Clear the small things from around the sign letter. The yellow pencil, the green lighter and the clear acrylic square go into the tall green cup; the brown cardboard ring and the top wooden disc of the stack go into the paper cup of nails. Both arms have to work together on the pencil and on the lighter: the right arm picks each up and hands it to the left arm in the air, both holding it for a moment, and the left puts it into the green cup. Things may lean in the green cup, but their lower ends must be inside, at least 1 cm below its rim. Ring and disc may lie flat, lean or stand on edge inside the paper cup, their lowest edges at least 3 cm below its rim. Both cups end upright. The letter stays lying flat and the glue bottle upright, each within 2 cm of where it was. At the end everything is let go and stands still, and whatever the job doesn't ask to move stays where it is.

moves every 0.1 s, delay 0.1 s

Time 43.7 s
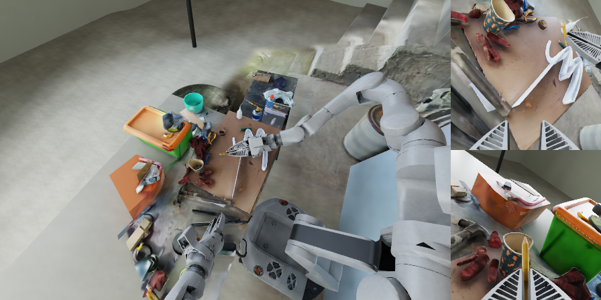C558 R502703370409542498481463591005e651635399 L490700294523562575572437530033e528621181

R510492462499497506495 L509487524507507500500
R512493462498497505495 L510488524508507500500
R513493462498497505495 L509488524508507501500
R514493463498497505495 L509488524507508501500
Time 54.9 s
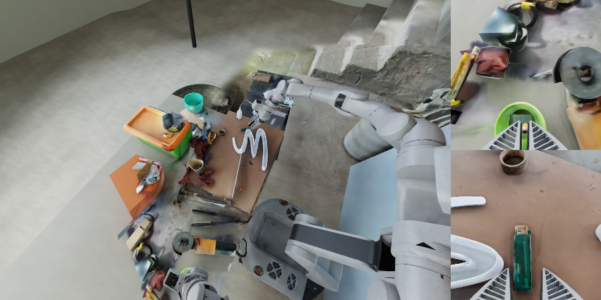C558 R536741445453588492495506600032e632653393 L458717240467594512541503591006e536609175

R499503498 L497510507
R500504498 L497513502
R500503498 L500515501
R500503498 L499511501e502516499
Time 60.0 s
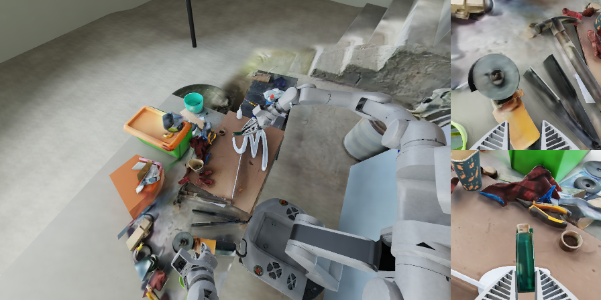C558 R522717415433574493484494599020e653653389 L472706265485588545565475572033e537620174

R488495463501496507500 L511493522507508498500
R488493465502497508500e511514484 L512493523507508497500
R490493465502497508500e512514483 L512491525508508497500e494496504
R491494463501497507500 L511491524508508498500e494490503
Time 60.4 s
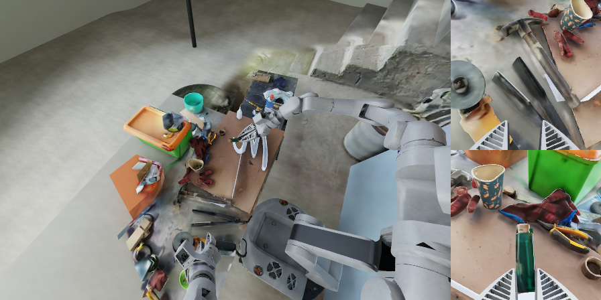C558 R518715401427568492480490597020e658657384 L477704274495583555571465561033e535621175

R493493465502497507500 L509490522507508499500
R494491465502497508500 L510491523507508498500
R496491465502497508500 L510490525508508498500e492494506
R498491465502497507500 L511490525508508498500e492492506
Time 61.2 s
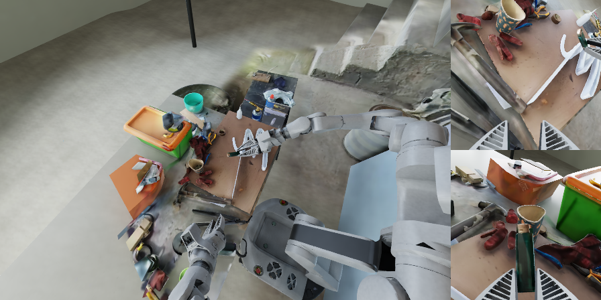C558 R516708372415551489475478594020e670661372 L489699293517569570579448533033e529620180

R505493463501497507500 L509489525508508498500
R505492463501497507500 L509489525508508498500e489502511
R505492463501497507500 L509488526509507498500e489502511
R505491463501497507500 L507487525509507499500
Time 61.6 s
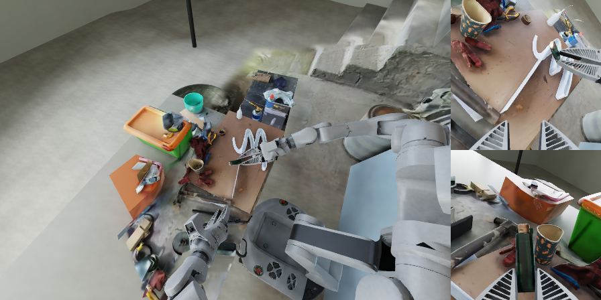C558 R518705358411543487473473592020e675661367 L495696303528561574579442518033e525623185

R505491464502497507500 L509489525508508498500
R505491464502497507500 L510489525508508498500
R505490464501497507500e510502484 L510489526509508498500
R504489464501497507500e509503484 L511492526509508498500
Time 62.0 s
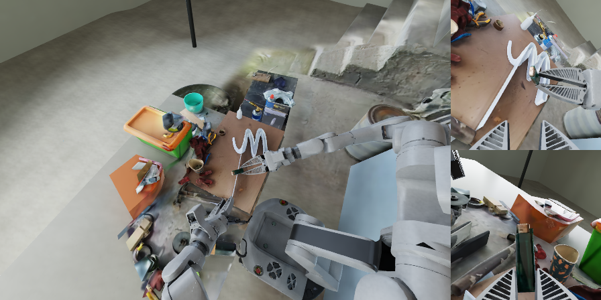C558 R520703346408536484472468590020e679661363 L499693311537553576578438505033e521625189

R504490466501497507500 L511495525507506499500
R504491470501497506500 L509498521504504500500
R503493479500498504500 L507501514502503500500
R501496490 L506503514
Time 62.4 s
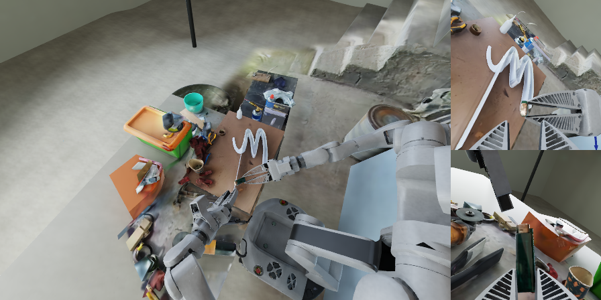C558 R522700333406529481471464589020e682661359 L504692319544546577577436494033e518630195

R500498497 L506505514
R500498499 L507506512e497502505
L506504507e498498503
L501501506
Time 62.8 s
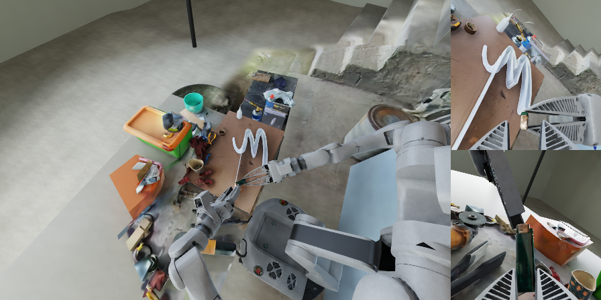C558 R522699332406528481471464589020e682661358 L507694323545546577577436494033e517631197

L501502507
L504503507
L504502506
L504502506
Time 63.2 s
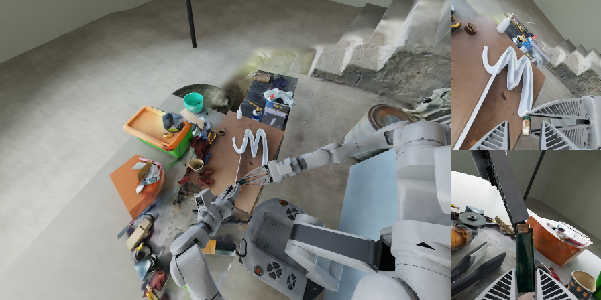C558 R522699332406528481471464589020e682661358 L507695325544546577577437494033e517632198

L504503506
L505503506
L504502504
L503501502
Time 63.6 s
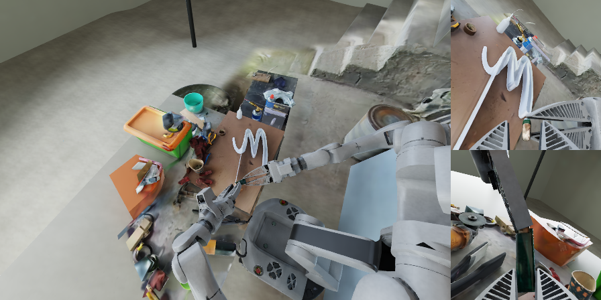C558 R522699332406528481471464589020e682661358 L508696327544546577577437494033e516633199

L502501501
hold
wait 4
L500500501500499500474
L499500501500499500474
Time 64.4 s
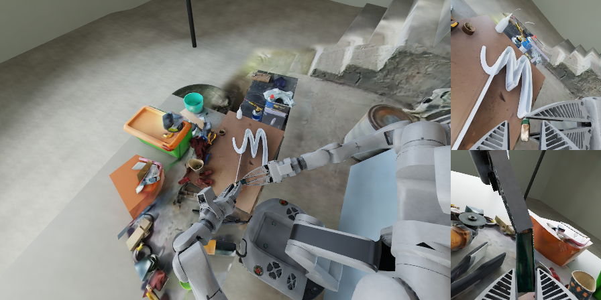C558 R522699332406528481471464589020e682661358 L509696328544546577577436494018e517633199

L499499500500499500489
hold
R500501500500500500490
R500501499500500500504
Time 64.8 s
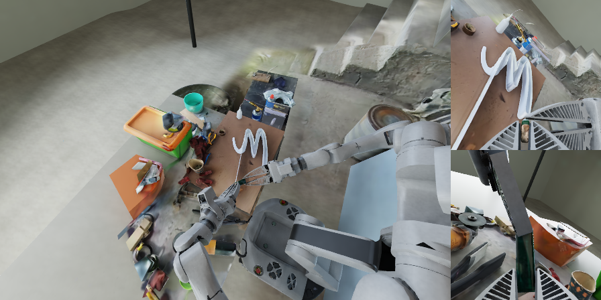C558 R522699332406528481471464589020e682661358 L509696328544546577577437494009e517633199

hold
hold
hold
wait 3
R501500500500500500515
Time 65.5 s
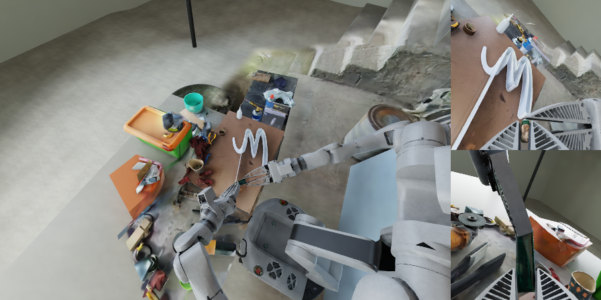C558 R522699332406528481471464589020e683661358 L509696328544546577577436494009e517633198

R501500501500500500515 L499499500
R511498506500501500511 L494494495
R521495511 L489488491
R514501520498504496500 L485490483498498501500
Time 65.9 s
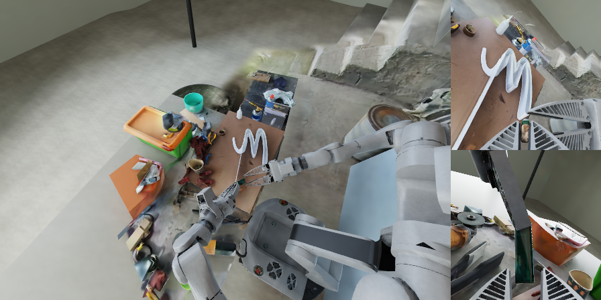C558 R525698335405527482472463589032e684660358 L507693326544545578577436494009e517631197

R503508527495507493500 L483494477496496502500
R495510535496509493500 L487500473493494502500
R493510536496509493500 L489506471492492502500
R491508537496509493500 L492510470491492502500
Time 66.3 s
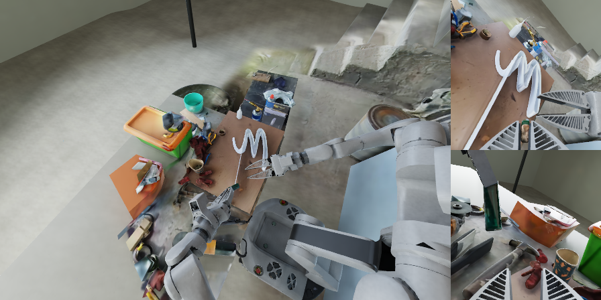C558 R525701344407534489478470593032e685658358 L500691319537551578579439503009e519627192

R491507537496509494500 L492512469491492502500e513479479
R491506537496508494500 L492510469491492502500e513477481
R491507538496508494500 L488509469491491504500
R491507538497509494500 L490509469491491503500
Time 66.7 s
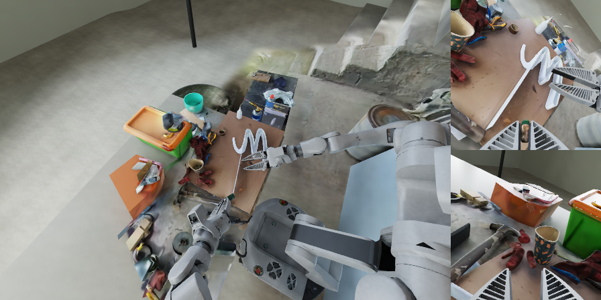C558 R522704358409542497486478596032e681662359 L496693308525560576580443519009e524619185

R491507538497509494500 L492511468491492502500
R490506540496509494500 L490510469491492502500
R490506540496509494500e472517502 L490509470491492503500
R490505540497509494500e470517502 L490509470491492503500e516483490
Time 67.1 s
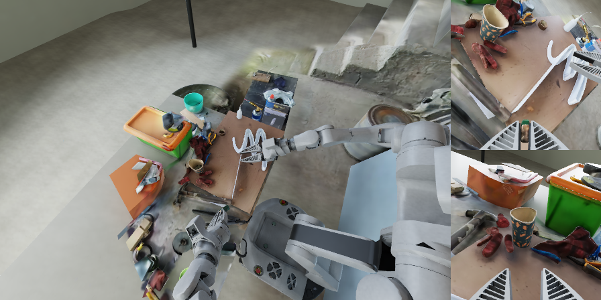C558 R518708372414551505496484599032e673668360 L492695296514569571579449535009e530611179

R491505537496509494500 L490510469491491503500e516491490
R491505538496509494500 L498517467491491500500
R490505539496509494500 L502523465490492499500
R490504540496509494500 L501523465490492499500e512517491
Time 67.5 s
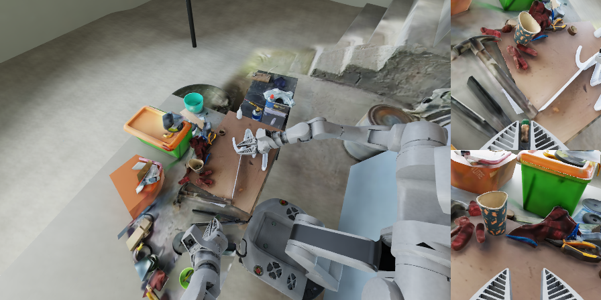C558 R514713387421560512507490599032e659673362 L484694284499577563576460551009e536606175

R490504539496509494500 L499519466491492499500e511523490
R490504538497509494500 L496512470493492500500
R490504537496509494500 L494510471492491501500
R491505535496509494500 L495511471492491501500
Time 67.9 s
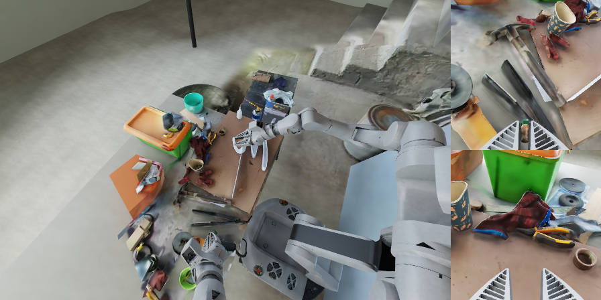C558 R510716403429568518519494598032e644676366 L481697272490584553570468564009e541610172

R490505535496509494500 L495511470492492501500
R490506533495508494500e463492517 L495511471492492501500
R490505534495508494500e465488520 L494511471492492502500
R492504540497509494500 L493510472492492502500
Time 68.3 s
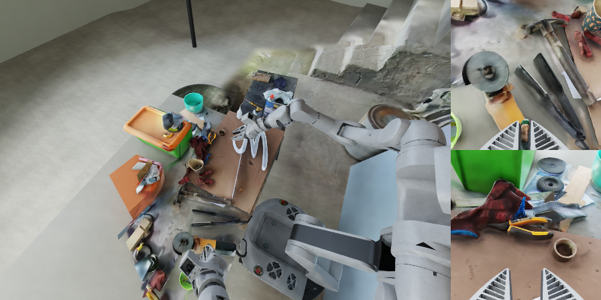C558 R507720414437574521529498596032e631675369 L477699261482588543563477574009e543611170

R491504538497509494500 L493509472492491501500
R490505534496508494500 L491508472492491502500
R490505534496508494500e463479517 L491508472492492502500
R493500523498505497500e480484515 L497506484496495501500
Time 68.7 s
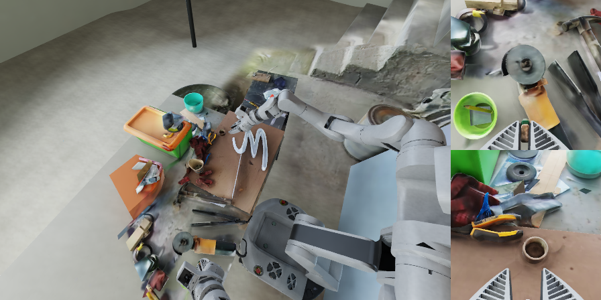C558 R504724428447581524539499592032e617670374 L473702250474592530554488583009e545610169

R492502520498506498500 L497504485496495501500
R490510516497506496500 L495504483496495501500e503493499
R488511513497506496500 L494505483496495501500
R491501509499504499500e488489508 L499508488496497500500
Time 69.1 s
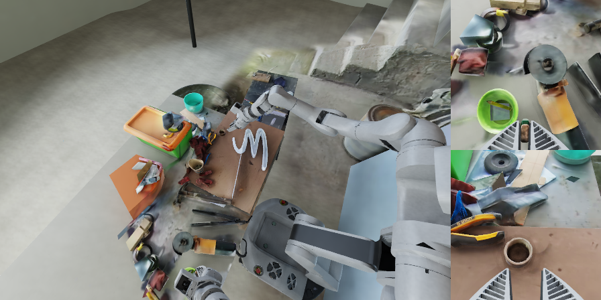C558 R501729436455586524547500588032e607664378 L470703243470593523548494588009e547609168

R493503505499503500500e494491508 L498504491497497501500
R496505510500503499500 L497502492498497501500
R494505507499503499500 L498503492498497500500
R493503504499502499500 L498502493e500492500
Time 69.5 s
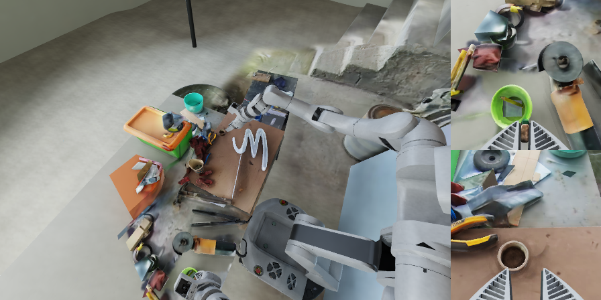C558 R499732438457587525550500586032e603661379 L470704239468593518545498589009e547608168

R494502503 L498501494498498501500e501492500
R494502502499502500500 L501506492497498500500
R495503502e496493506 L500505494
R495502502500502499500e497492507 L498502495499499500500
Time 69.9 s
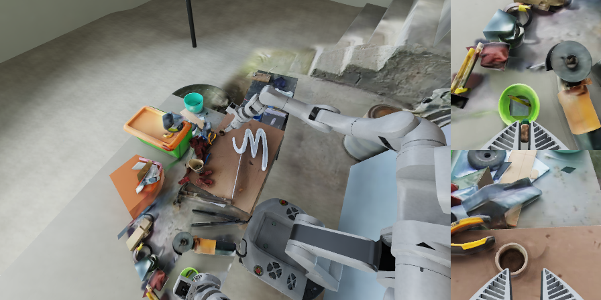C558 R497734438459588524552500586032e600660379 L469704237467593515543500590009e547606168

R497499509 L498502495
R496497507 L499501496499499501500
R497498502 L499501497
R498498501 L499501498e500495501
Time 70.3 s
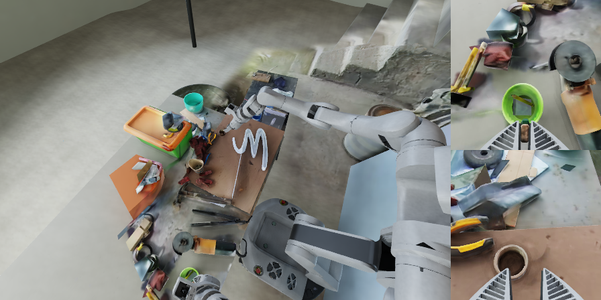C558 R497736439461588525553499585032e599658380 L469704236467593514542501591009e547606168

R499498501 L499501498e499494501
R499498500 L503506498
R499498500 L501503498
L498500499
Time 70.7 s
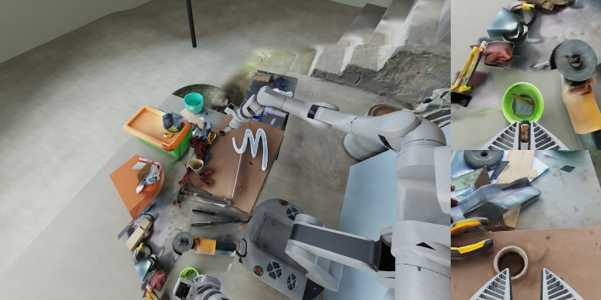C558 R496735439460588526553499585032e599658380 L469704236466593514542501591009e547605168

hold
hold
hold
hold
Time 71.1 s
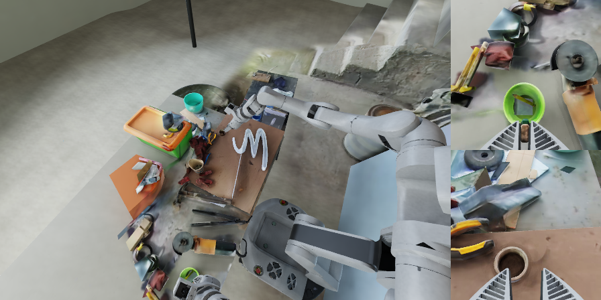C558 R496735439460588525553500585032e599658380 L468704236466593514542502591009e547605168

hold
hold
R497504502499500500490 L490506504
R493507504499500500490 L480512508
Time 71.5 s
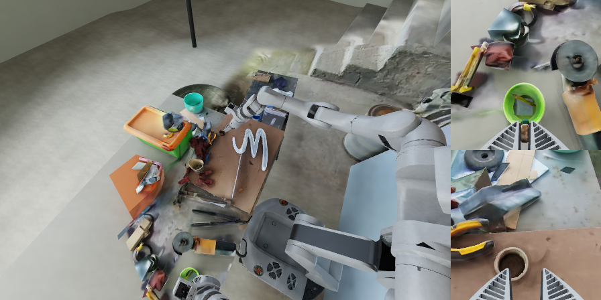C558 R496736439460588525553501585029e598657380 L467705236466593514542501591009e546605169

R491507506500500500494 L481518507
R490506505 L485521505
R492505504 L489521505
R494503503 L487513507502499502500
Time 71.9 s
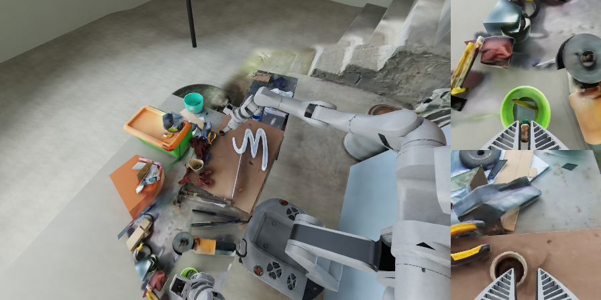C558 R494739441460588524554501584022e595656380 L464715237468594513542502591009e541604173

R496502501 L493509504
R497502501 L494508503
R497503501 L497513502
R497503501 L498512502e499512499
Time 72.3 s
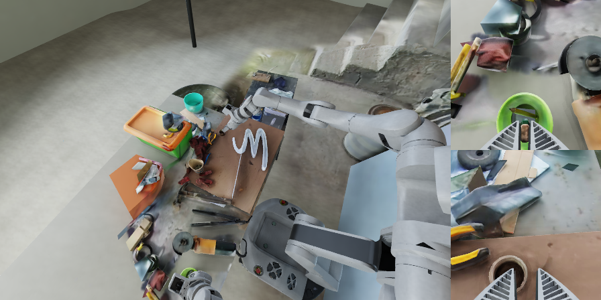C558 R493740442460588524554501584022e593655379 L462721238467594513541501591009e539606174

R497502501 L497507503e500515497
R497501501 L497504504
R497501501 L499504503
R498501500 L501506502
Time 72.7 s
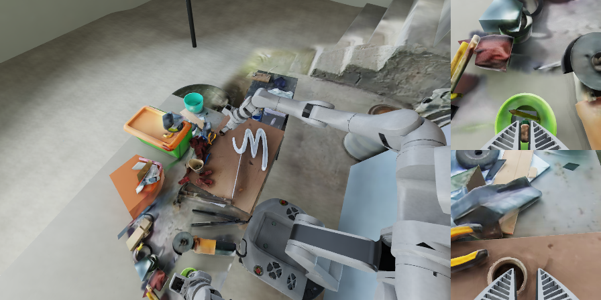C558 R492741442460588524554501584022e592655379 L461725238467593513541501591009e539612173

R498501500 L501506502e504523496
R498502500 L500505501e505530495
R498502500 L501505505
R498501501 L501504503
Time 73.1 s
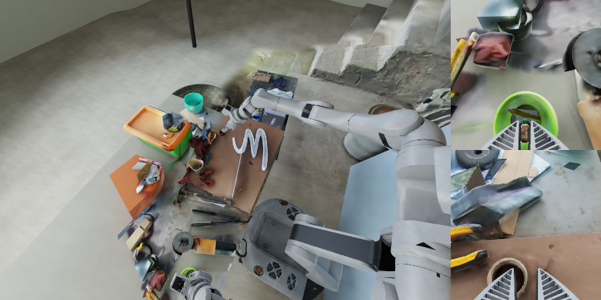C558 R492742442460588524554501584022e592654379 L461727238466593514541501591009e539617173

L502503500e503512499
L501502500e503511499
hold
hold
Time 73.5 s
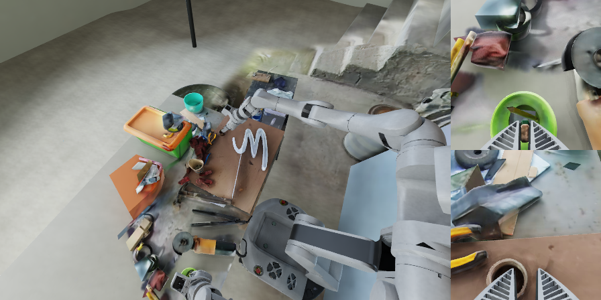C558 R492742442460588524554501584022e591654379 L461728239466593514541501591009e540620172

L502501499
hold
hold
hold
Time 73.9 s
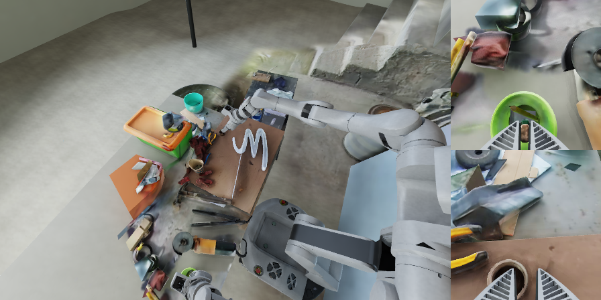C558 R492742442460588525553501585022e591654379 L461728238467593514541501591009e540621172

hold
hold
R500500500500500500484 L500500500500500500510
R500500500500500500484 L500500500500500500510
R500500500500500500493 L500500500500500500508
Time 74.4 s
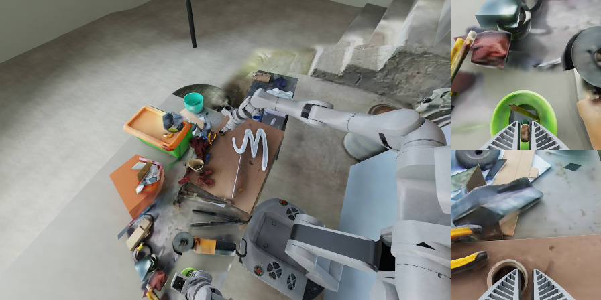C558 R491742442460588525553501585009e591654379 L461728238467593514541501591013e540621172

hold
hold
hold
R500500500500500500506
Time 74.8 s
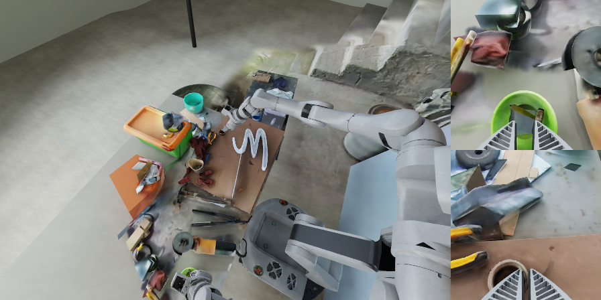C558 R491742442460588525553501585005e591654379 L461728238467593514541501591017e540621172

R505489496 L500493500
R509479493 L500487500
R509480486501495498500 L501484501
R503485480503489497500 L501485500
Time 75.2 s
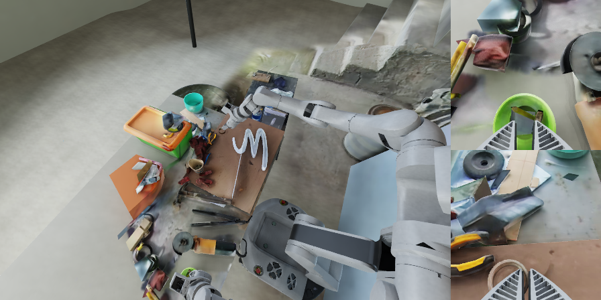C558 R492734440459588525551499586005e595655380 L461724238467593514541501591017e540619172

R494485475505485498500 L501484500
R490486474506483498500 L501484499
R489487475506482498500 L502485499
R487483477506482498500e505487515 L503485499
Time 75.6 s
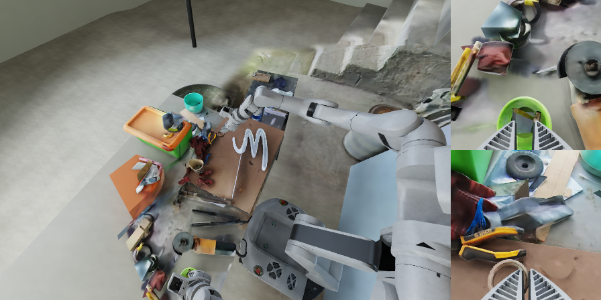C558 R488730429456587522533493594005e598655383 L461718238466593514541501591017e541616172

R486481478506482498500e503484516 L504486499
R482476480506483500500 L505488499
R480475480507483500500 L505491499
R482478477507482500500 L505492499e503489498
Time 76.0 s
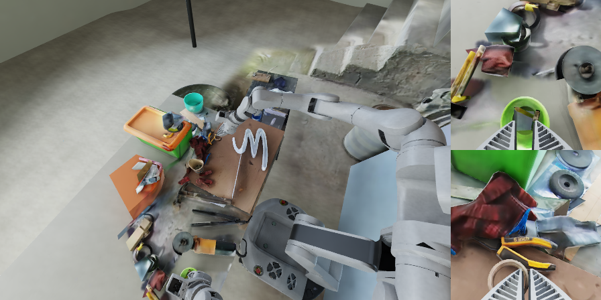C558 R483725418454587517507484598005e599650387 L462712238466593514541501591017e542614171

R481477477506482500500 L505492499e503488498
R481478478506482500500 L507494499
R480477477506482500500 L506494499
R480477476506482500500 L505492499
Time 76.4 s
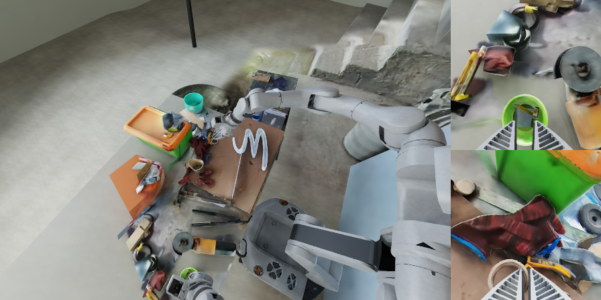C558 R477719405452587512478475594005e597644390 L463708237466593514541501591017e543611170

R479478476506483500500 L506492499
R479480476506483500500 L506493499e505491498
R478484473506482500500 L506493499e504489498
R477486472506481500500 L509497498
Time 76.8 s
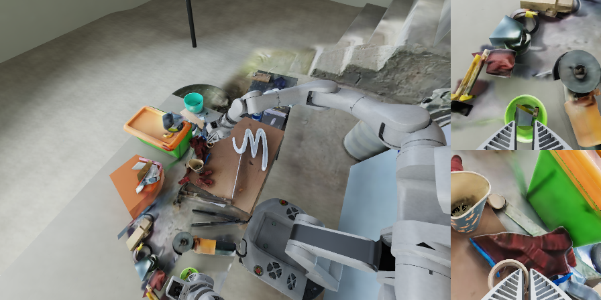C558 R471714395451587507455468583005e592638391 L464704237466593514541501591017e544610169

R476490472506481500500 L508495499
R476492472506482500500 L506493499
R478495473506484499500 L505493499
R481496476505486499500 L505494500e504490498
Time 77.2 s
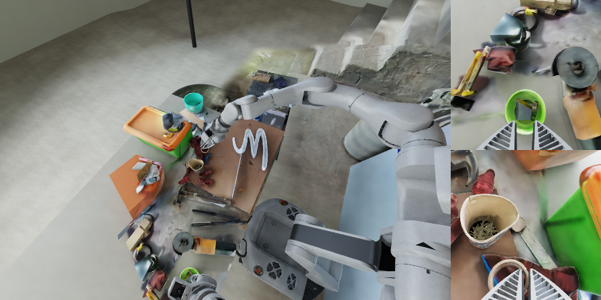C558 R465713386451587503437463568005e587634390 L466701236466593514541501591017e545609169

R484496480503488500500 L506497500e503489499
R490497489501493500500 L507504500
R492499492502495500500 L505502500
R493500491502495500500 L502498501
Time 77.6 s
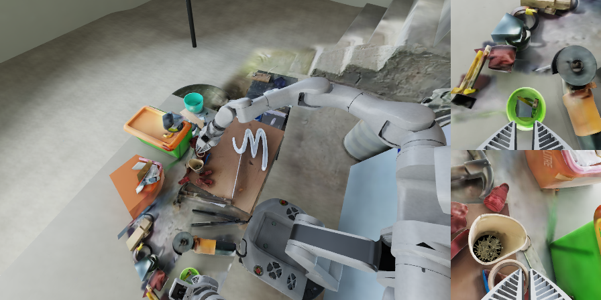C558 R460712379452588499428461557005e582632387 L467700235467593513541502591017e547606168

R493499489501495500500 L501497501
R494499492501495500500 L502498501e502492500
R495499494502496500500 L502498501e502491500
R496500495501497500500 L505504499
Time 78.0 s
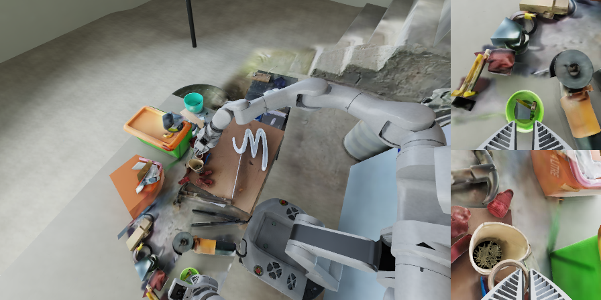C558 R458712376452588498424459551005e580632385 L468698236466593514541501591017e547605168

R496500494501497500500 L502501499
R497500495501497500500
R496499495501497500500 L500499501
R498499498
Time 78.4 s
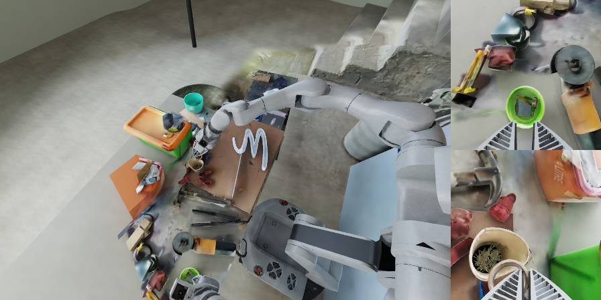C558 R457712374452588497422459547005e579631384 L468699235467593513541502591017e547604168

Le501495500
Le501495500
L502504499
L500500499
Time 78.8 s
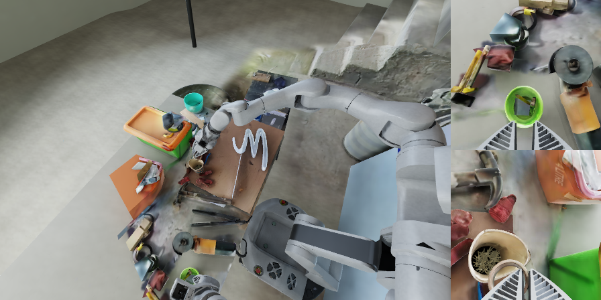C558 R456712374452588497422459546005e579631384 L469699236467594514541501591017e547603168

L498498500
hold
hold
hold
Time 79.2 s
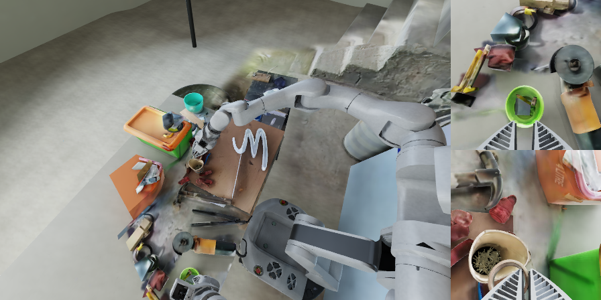C558 R456712373452588497422459546005e579631384 L468699236467593514541501591017e547603168

hold
R498505492
R495510484
R496518483
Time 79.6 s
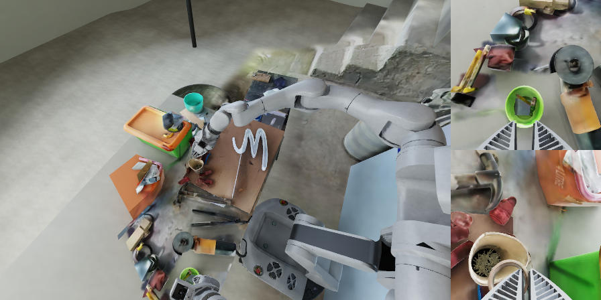C558 R456712372452588497422459546005e578632383 L468698236467593514541501591017e547603168

R498523487
R500524494
R501522497
R501519497
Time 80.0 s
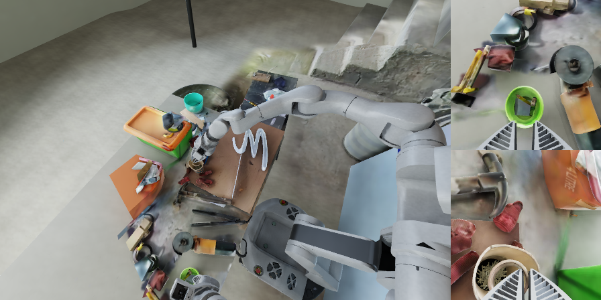C558 R455720368452588498422459546005e576635379 L468698236467593514541501591017e547603168

R501512497
R500510498
R500509499
R501510498
